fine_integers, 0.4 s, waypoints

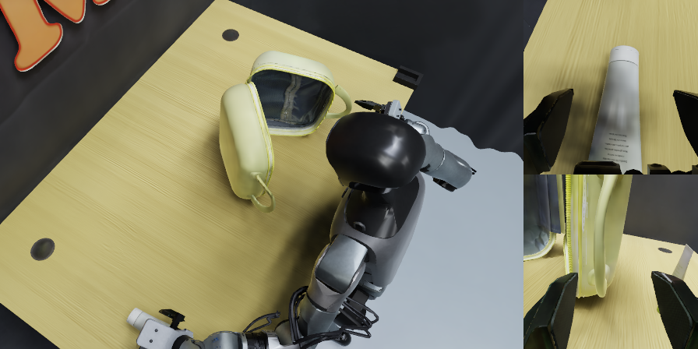R 150 -315 125, 98 19 8, 18 -97 14, 51. L 269 419 81, 80 10 -59, 15 -99 4, 76. Camera 31 354 967, 25 -39 -89, -84 -54 0
14997,-31513,12526,-20734,-3486,-22878,5143,26907,41906,8141,-27641,-2347,-14015,7596

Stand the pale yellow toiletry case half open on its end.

13588,-31871,13603,-20631,-3511,-22960,5172,26911,41898,8135,-27649,-2349,-14005,7610
